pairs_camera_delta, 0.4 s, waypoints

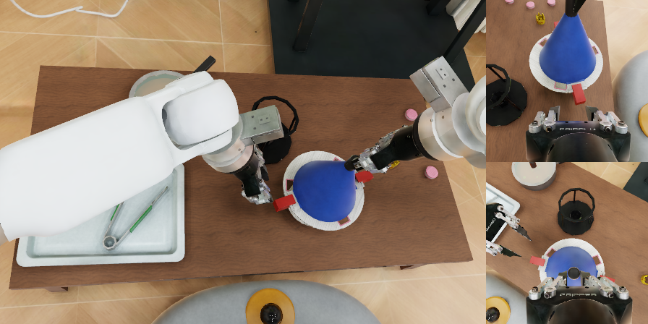R 196 -1 710, -34 19 92, 78 -48 39, 21. L 48 51 763, 36 37 86, 14 89 -44, 45. Camera 1068, 18 -41 -90

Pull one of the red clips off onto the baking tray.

R: position x=+9 y=+12 z=+6 rotation rx=-2.3 ry=+5.5 rz=+10.0 grip=-21 | L: position x=-2 y=+1 z=+1 rotation rx=-0.2 ry=-0.3 rz=+0.1 grip=-1
